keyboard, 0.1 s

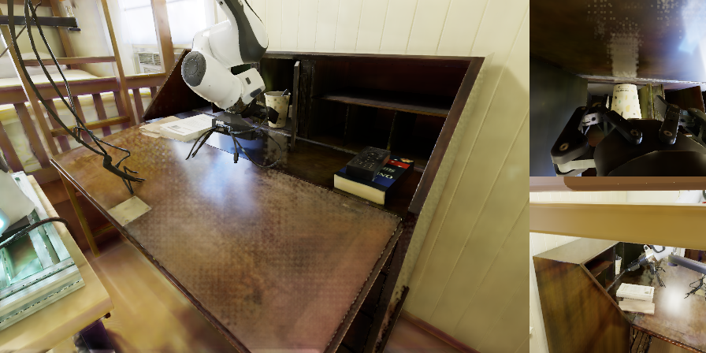R -3 234 844, 44 52 73, -85 -2 53, 83. Camera 287, 0 47 88, 100 1 0

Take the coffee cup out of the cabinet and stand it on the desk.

> d1 f1 w2 x1
